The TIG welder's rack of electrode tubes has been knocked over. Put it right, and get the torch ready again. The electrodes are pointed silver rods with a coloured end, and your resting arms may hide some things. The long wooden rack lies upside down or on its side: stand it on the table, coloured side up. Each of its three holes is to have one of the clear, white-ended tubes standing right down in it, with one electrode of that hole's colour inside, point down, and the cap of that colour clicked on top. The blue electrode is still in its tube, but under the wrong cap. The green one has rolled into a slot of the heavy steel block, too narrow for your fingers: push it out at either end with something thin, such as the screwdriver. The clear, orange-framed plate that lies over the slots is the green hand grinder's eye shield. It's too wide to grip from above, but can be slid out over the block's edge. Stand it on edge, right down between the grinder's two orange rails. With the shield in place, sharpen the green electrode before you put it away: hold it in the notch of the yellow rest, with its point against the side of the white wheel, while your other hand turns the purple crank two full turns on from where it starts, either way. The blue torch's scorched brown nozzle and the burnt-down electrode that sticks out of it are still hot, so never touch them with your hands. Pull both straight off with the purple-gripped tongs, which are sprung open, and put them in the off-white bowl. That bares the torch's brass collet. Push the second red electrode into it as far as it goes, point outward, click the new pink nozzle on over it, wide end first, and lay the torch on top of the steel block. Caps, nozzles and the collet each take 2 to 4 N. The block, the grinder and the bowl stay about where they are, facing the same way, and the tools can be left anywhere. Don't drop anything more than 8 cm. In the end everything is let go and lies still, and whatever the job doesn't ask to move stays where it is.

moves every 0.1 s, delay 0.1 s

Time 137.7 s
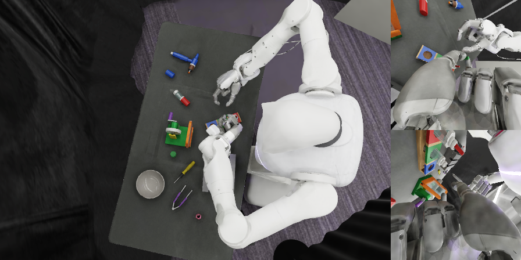C578 R532820350488550414599498485029e607751422 L536811334491537592599493513004e533755217

L501513501
L499507500
Le499495502
Le499495502
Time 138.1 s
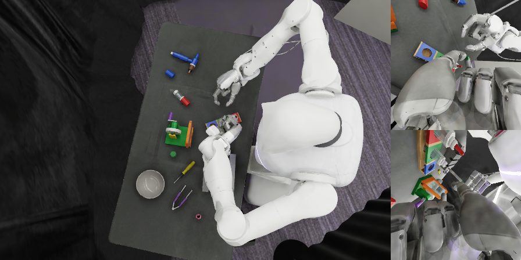C578 R532820350488550414599498485029e607751422 L537815334491537592599491513004e533756219

hold
hold
hold
R502500500500504500500
R505500500500508500500
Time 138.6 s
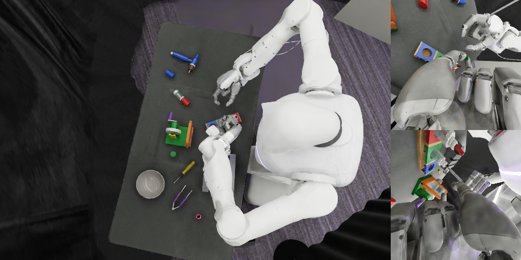C578 R532820350487550415599498483029e608751422 L537815334491537592599491513004e532755219

R508500500500512500500
R509500501500515500500
R510500501499515499500
R510500500499515499500
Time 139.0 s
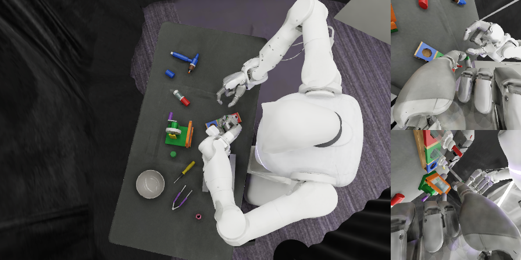C578 R535820350471550419594498465029e611750422 L537815334491537592599491513004e532755219

R509500499500515500500
R509500498500515500500
R509500497500514500500
R508500497500512500500
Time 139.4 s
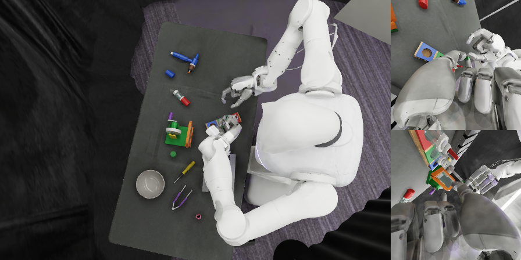C578 R539820349453550427583498445029e613751422 L537815334491537592599491513004e532755219

R508502499500511499500
R508502502500511499500e535520492
R506502504501508499500e527513494
R505502505501506499500e518506496
